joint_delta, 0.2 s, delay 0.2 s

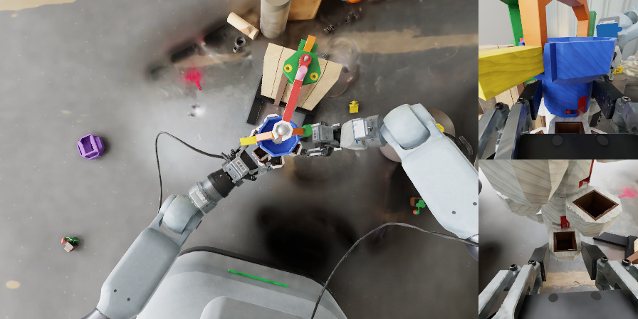R joints -20 59 -42 59 20 14 -63, 411 -15 161, -22 75 -63, 96 28 -1, 40. L joints 88 -71 -15 -97 -9 -23 20, 396 35 293, 78 -62 0, -62 -78 -1, 58. Camera 289 69 967, 5 7 -100, 23 -97 -5

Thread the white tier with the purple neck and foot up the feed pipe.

R415415531653525392651461 L500500500500500500500459
